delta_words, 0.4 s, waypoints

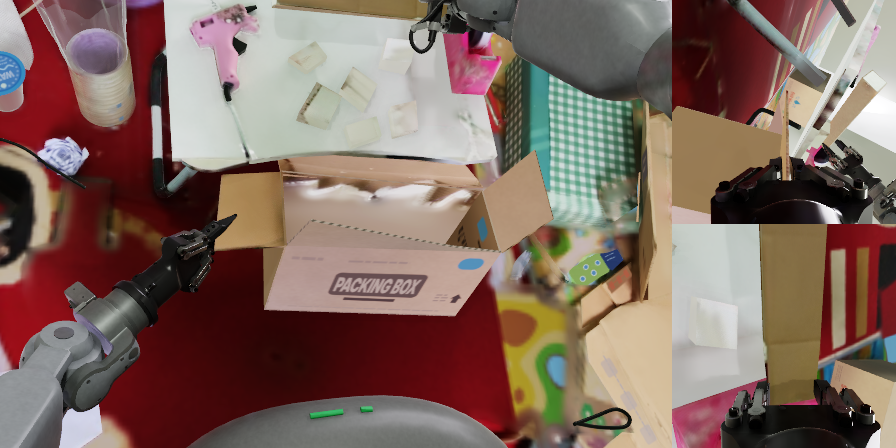R 350 792 686, 12 81 57, -5 -57 82, 44. L 45 892 335, 65 17 74, -25 -87 42, 8. Camera 1079, 20 91 35, 98 -22 0

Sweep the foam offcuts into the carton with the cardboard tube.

R left 1 down 6 away 1 tipleft 1 close 16 L right 3 up 2 away 11 tipnear 3 cw 1 close 8
